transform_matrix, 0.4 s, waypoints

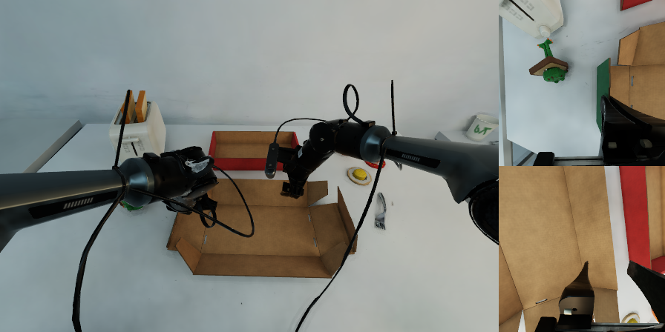R 415 -86 83, 32 20 -93, 94 -20 28, 66. L 322 186 96, 35 35 -87, -2 -92 -38, 2. Camera 15 32 512, 73 -2 -68, -1 -100 2
right matrix: 0.134 0.939 0.317 0.415 0.958 -0.204 0.199 -0.086 0.252 0.277 -0.927 0.083; gripper: 0.066
left matrix: 0.937 -0.025 0.349 0.322 -0.154 -0.925 0.348 0.186 0.314 -0.380 -0.870 0.096; gripper: 0.002

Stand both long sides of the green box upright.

right matrix: -0.059 0.966 0.252 0.429 0.969 -0.006 0.249 -0.071 0.242 0.259 -0.935 0.078; gripper: 0.070
left matrix: 0.937 -0.025 0.349 0.320 -0.145 -0.936 0.322 0.188 0.319 -0.352 -0.880 0.096; gripper: 0.000
